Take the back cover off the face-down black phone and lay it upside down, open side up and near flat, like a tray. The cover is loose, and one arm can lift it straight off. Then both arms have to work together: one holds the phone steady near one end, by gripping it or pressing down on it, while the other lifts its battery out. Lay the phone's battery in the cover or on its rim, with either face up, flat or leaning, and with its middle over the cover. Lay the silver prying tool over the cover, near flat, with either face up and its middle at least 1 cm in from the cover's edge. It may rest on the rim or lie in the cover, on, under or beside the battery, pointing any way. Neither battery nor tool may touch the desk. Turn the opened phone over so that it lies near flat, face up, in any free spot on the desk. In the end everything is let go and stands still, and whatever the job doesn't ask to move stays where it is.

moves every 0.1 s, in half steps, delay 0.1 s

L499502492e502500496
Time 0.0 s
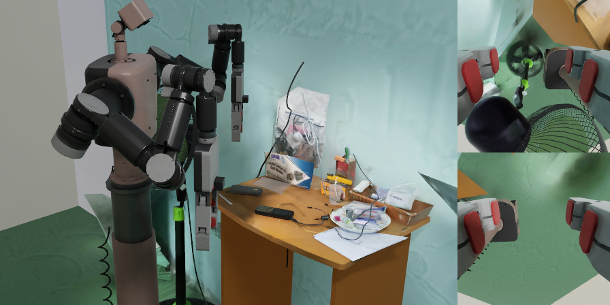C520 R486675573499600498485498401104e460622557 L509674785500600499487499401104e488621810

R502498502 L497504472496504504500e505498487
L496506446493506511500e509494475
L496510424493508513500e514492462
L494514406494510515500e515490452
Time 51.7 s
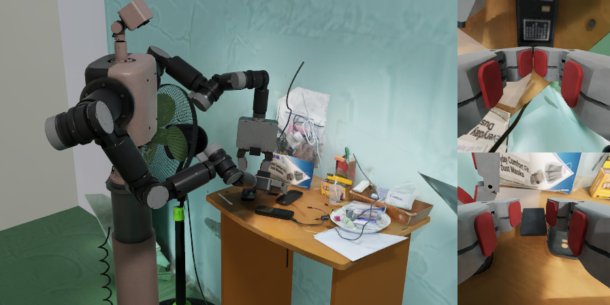C520 R545699709541544580588503453039e446659604 L521705729493600505401492514009e489617764

R551488472504524498500e474514523
R536490478504518498500e480510518
R521494488502512500500e487506509
R506498495e494504503
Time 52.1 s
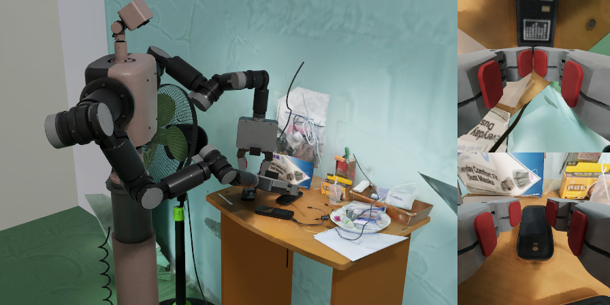C520 R555697704554541573579503439039e442661608 L521705729493600505401492514009e489617764

hold
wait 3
R500504500
R500508500
R500514502
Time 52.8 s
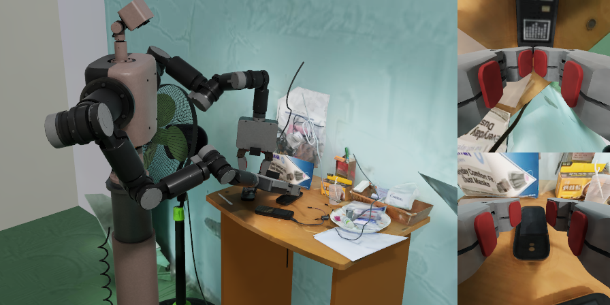C520 R556697703556541572578503438039e442661609 L521705729493600505401492514009e489617764

R500520500
R498516500
R500508500
R500504500500500500507
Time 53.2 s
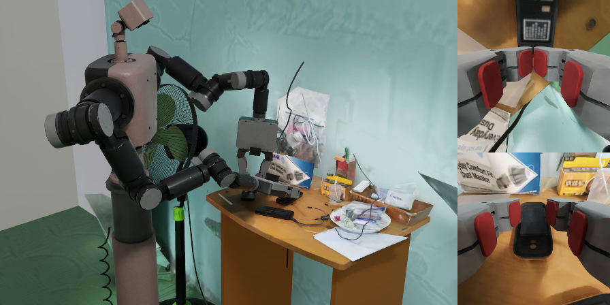C520 R555700704555541573578503438039e441662609 L521705729493600505401492514009e489617764

R500500500500500500507
R500498500500500500508
R500496498500500498512
R495488494500500500516
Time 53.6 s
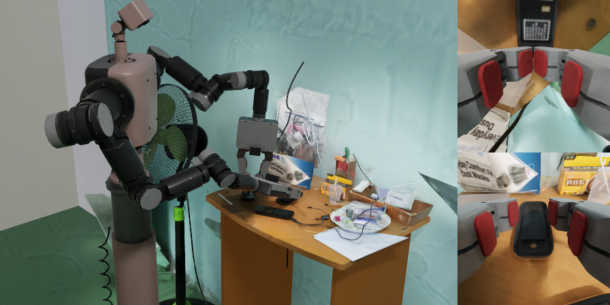C520 R555700704555541573578503438050e441662608 L521705729493600505401492514009e489617764

R493480493500500500514
R493476491500500500519
R493478489500500500514
R493478489500500500520
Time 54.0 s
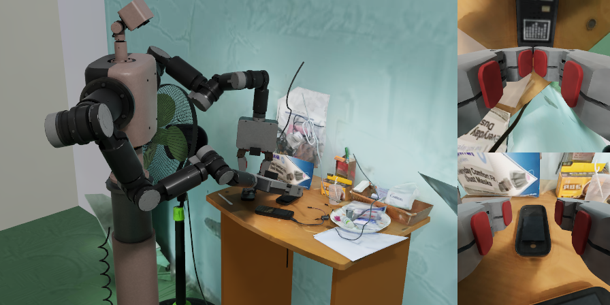C520 R554696702556541572578503438075e440663608 L521705729493600505401492514009e489617764

R493478491500500500514
R493478491500500500519
R493478491500500500514e489502511
R495486494500500500506e491502513
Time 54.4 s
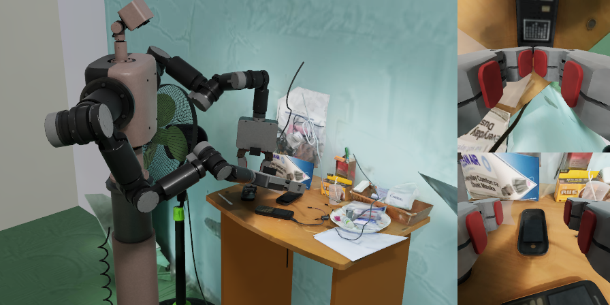C520 R552692700555541572579503438102e439663608 L521705729493600505401492514009e489617764

R500494500
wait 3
L500492500
L500486500
L496474504500500500506
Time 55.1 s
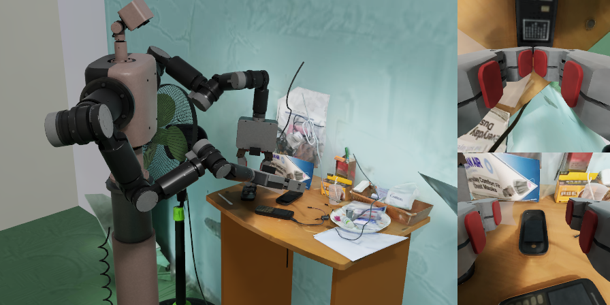C520 R552691700555541573579503438105e439663609 L521705729493600505401492514009e489617764

L497464508500500500506
L494458519498500498518
L489454533498500498520
L488454539498500498525
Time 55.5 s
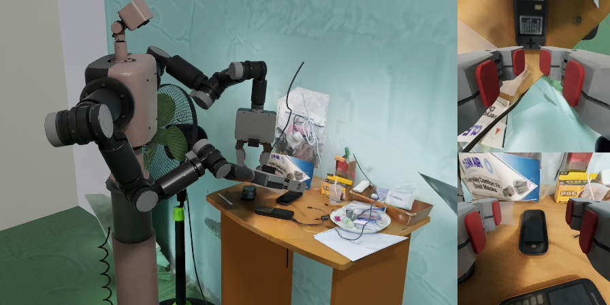C520 R552691700555541573579503438105e439663609 L520696732493600505401493515029e490616767

L486454540498500498518
L486456540498500498525
L486454540498500498518
L486454540498500496525
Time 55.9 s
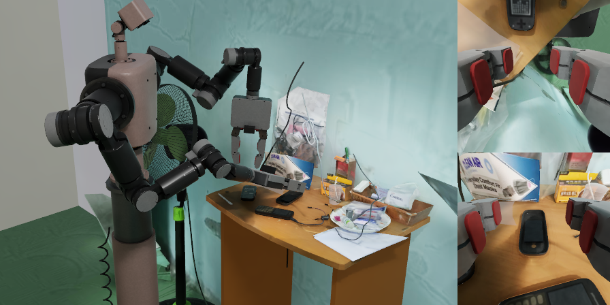C520 R552691700555541573579503438105e439663609 L516687740494600504401494515066e491618774

L486454538498500496518
L488454539498500498525
L488454539498500498519
L492472523498500498507
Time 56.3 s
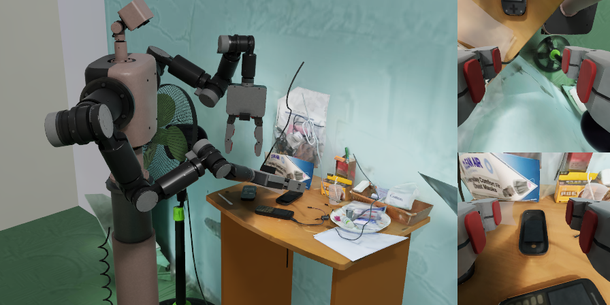C520 R552691700555541573579503438105e439663609 L513677749495600502401495515102e492617778

L498492504
hold
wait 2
R496502498e498502496
R486510499500494502500e501502490
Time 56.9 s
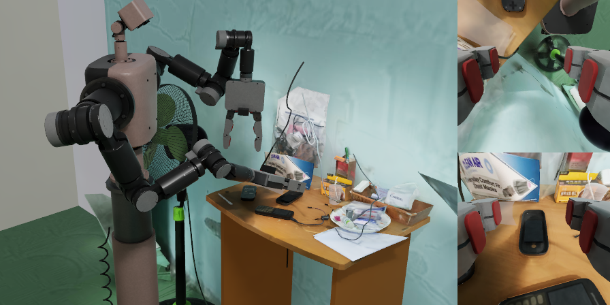C520 R552691700555541573579503438105e439663608 L513675751496600502401496515105e492617779

R476518501500488504500e506500481
R468522499498486504500e509500475
R455522497498482504500e511500467
R447516496500476504500e514496462
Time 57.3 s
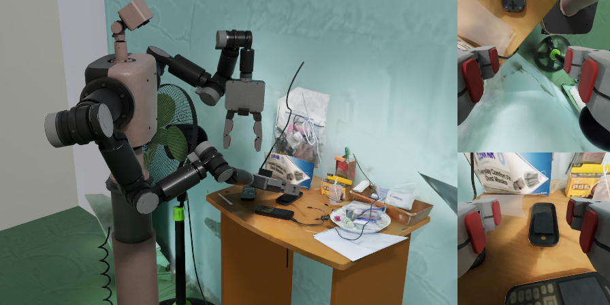C520 R545695700547543577584505446106e440663605 L513675751496600502401496515105e492617779

R443506494502474504500e518494458
R443492492506476501500e515494454
R440478488508474499500e513492452
R442466486510474497500e515488454
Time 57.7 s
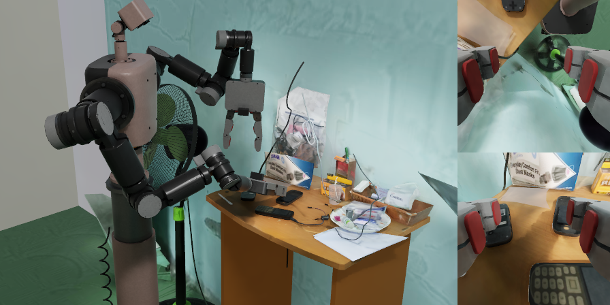C520 R532694700530540586593508464106e443662596 L513675751496600502401496515105e492617779

R448452485512476495500e513488456
R452446485513480493500e512488459
R460442484513482493500e508490463
R466450485511484493500e509488471
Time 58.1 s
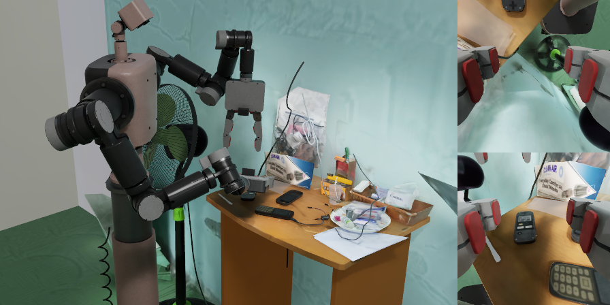C520 R520684697516531594598507481106e446660587 L513675751496600502401496515105e492617779

R477458488507490493500e506492477
R487476491504494496500e501496486
R496492496e502498496
hold
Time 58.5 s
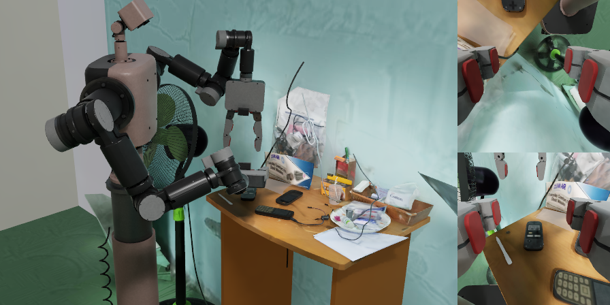C520 R516677695511526596599503488106e447658583 L513675751496600502401496515105e492617779

hold
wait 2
R500504502
R500510504
R501518506
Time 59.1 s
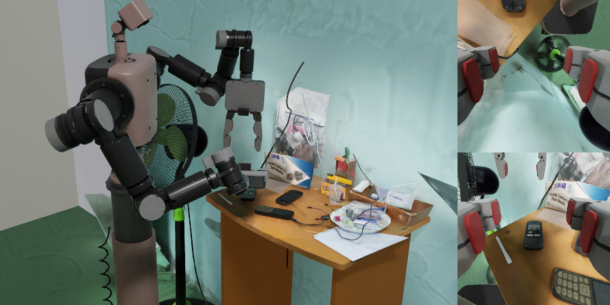C520 R516678695510526596599503488106e448658583 L513675751496600502401496515105e492617779

R501524510500502500500
R501526510502502502494
R499526510502500502494
R499524510
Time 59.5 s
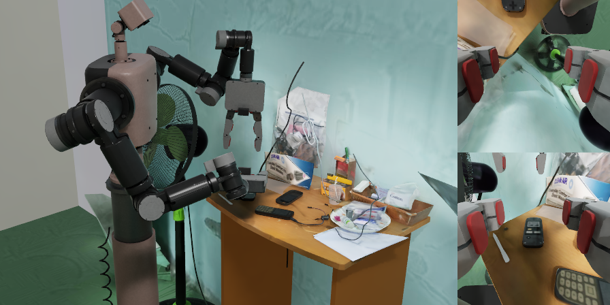C520 R516683696511526596599503488097e447659585 L513675751496600502401496515105e492617779

R501524510
R501526510500502500495
R501526512500502500495
R499526512
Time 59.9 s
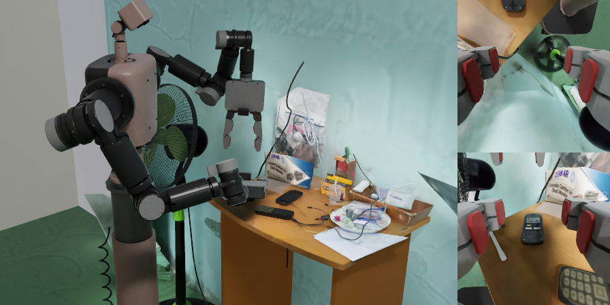C520 R517688699512525596599503487094e447659587 L513675751496600502401496515105e492617779

R501524510
R501524510500500500495
R501526510
R501526510
